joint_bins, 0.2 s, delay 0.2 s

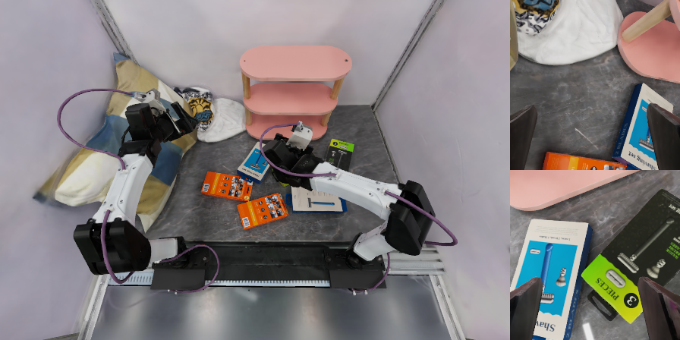R joints 51 90 68 -27 52 56, 331 -73 197, 87 -17 -46, -30 -93 -22, 76. L joints 5 76 65 -15 16 -22, 406 283 268, 89 -20 -41, 1 -89 45, 85. Camera -113 17 855, 50 3 -87, 1 -100 -3

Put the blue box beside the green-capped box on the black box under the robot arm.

137 179 191 81 111 153 227 128 128 129 128 127 128 255
